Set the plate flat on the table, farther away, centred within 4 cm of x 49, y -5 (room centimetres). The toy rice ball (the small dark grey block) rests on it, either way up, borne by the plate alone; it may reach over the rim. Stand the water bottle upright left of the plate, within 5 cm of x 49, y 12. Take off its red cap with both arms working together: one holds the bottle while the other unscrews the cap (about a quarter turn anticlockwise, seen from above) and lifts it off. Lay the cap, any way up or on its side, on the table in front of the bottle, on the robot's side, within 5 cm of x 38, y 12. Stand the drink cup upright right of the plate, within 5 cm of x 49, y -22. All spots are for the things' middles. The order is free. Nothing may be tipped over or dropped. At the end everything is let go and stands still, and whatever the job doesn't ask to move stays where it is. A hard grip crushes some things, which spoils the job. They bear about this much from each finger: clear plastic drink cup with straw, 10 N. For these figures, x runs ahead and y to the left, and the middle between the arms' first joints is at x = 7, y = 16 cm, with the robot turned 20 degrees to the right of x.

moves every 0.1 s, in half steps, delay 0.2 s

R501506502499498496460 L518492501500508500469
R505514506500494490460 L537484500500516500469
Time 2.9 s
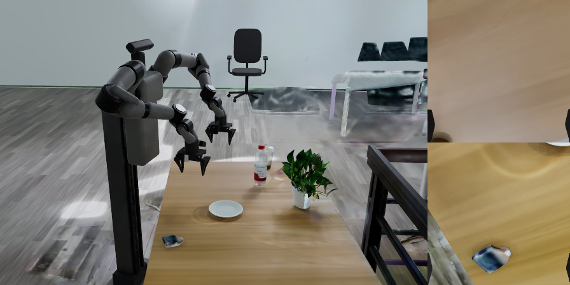C520 R480671637501600501594500465089e411584603 L511669721500600500406500534090e480582791

R506524508501490484460 L562474503500522497483
R507528512501488482468 L570470503500526497500
R504520509500492487483e501490504 L552478503500518497500e501478492
R507524510501490484500e502490506 L552482503499518498500e504484489
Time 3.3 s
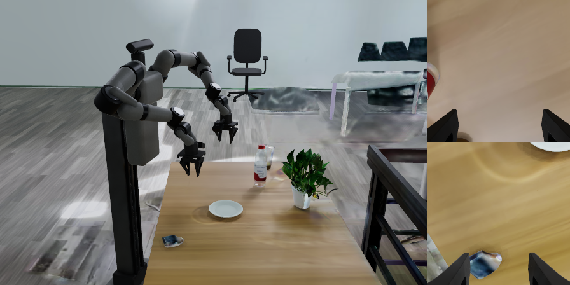C520 R482675637510599501595491470026e410584603 L521666721499600500413499549058e480580791

R523524508500486473500 L559480496498526501500
R520524510499486476500 L558480497500522500500
R501536512501488482500 L554486499502522499500
R510536510499486476500 L560490497500528500500
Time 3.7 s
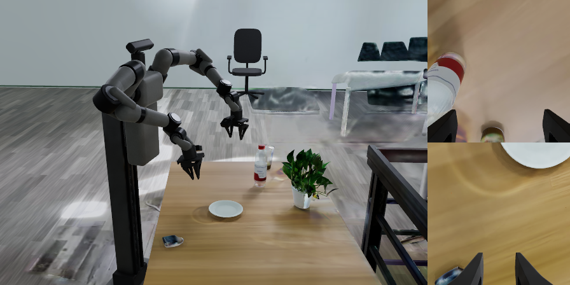C520 R483680640523597502595478478021e409585603 L533662723500600500420500560058e481578789

R507532510500490480500e507510502 L559488498499522498500
R504534512501490482500e510510503 L553496500500520500500
R519528516501484474500 L556502498501528502500
R520522517501486474500 L556500498501522502500
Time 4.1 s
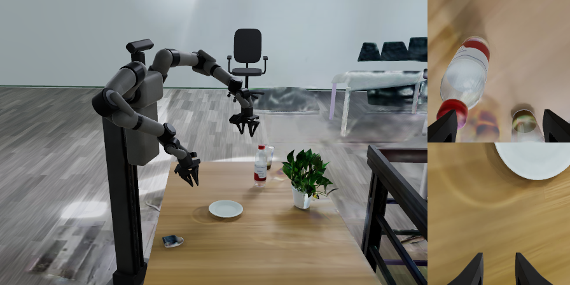C520 R483688640535594504593466485021e408588603 L545660724500600500431500573058e485580786

R508532517502488479500 L555500496501522502500
R508536521502484476500 L560502493498528501500
R509532518502486479500 L554502495498522501500
R508538521503484478500 L521504494501510502500
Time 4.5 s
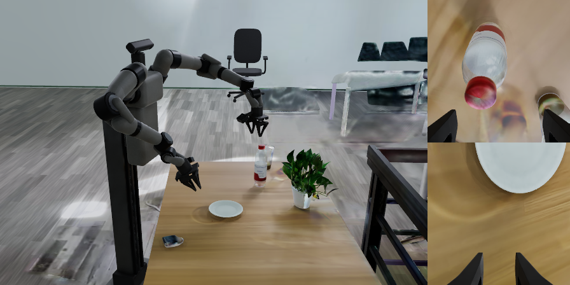C520 R487693641552585507586449495021e410593603 L559659725501600500446500584058e490585782

R515542526503480470500 L499504488
R512548526502482469500 L497502492
R513546530502480469500 L496502495
R515540526502482469500 L496502495
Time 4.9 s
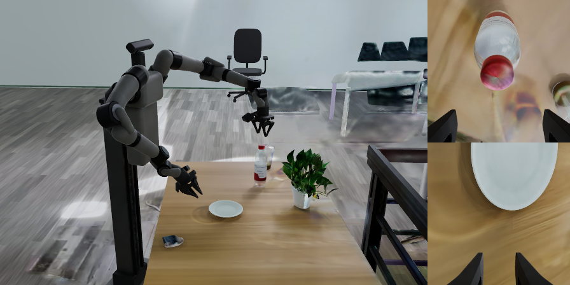C520 R488702643565575513575434505021e411601604 L562659725500600500449500586058e492588779

R514534522502484473500 L498502497
R511528524504486479500 L498502497
R509514518503492488500e484540505 Le501488494
R508508517502494489500e476538505 Le501488494
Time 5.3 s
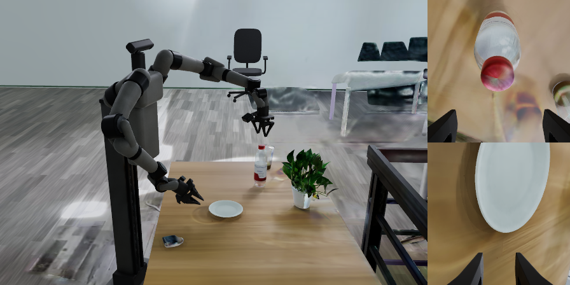C520 R490709646575562521561422513021e413611605 L562659725500600500449500586058e492587779

R498516517504494492500 L505494496
R490526513504494495500 L508490494
R500514513501494492500 L500498497
R511504514502494489500e483532508
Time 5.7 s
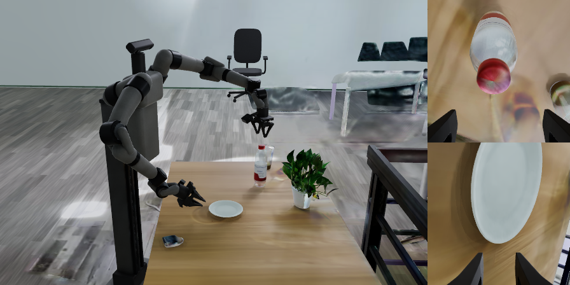C520 R490712647578558524556419515021e411618606 L561660725500600501449499586058e492587778

R511504512502494489500e479534508
R494516515504496495500
R486518515503496498500
R499506508
